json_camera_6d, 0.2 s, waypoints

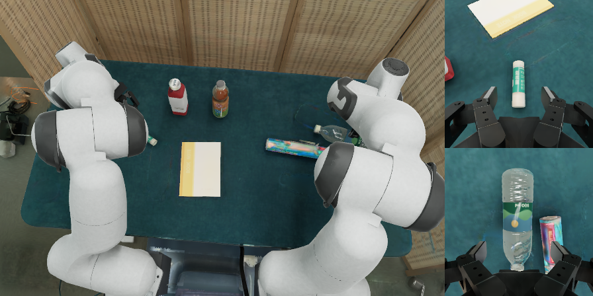R 460 -83 1171, 3 40 92, -32 87 -37, 85. L -328 -97 1221, 47 64 62, -58 74 -33, 59. Camera 1188, 1 -38 -93
{"right": {"position": [0.460, -0.083, 1.171], "rotation": [0.947, 0.283, -0.150, -0.320, 0.873, -0.369], "gripper": 0.085}, "left": {"position": [-0.328, -0.097, 1.221], "rotation": [0.665, 0.206, -0.718, -0.583, 0.744, -0.327], "gripper": 0.059}}

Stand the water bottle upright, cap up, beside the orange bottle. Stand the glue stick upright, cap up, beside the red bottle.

{"right": {"position": [0.484, -0.060, 1.213], "rotation": [0.933, 0.240, -0.268, -0.329, 0.871, -0.366], "gripper": 0.085}, "left": {"position": [-0.313, -0.077, 1.241], "rotation": [0.622, 0.154, -0.768, -0.581, 0.748, -0.320], "gripper": 0.059}}
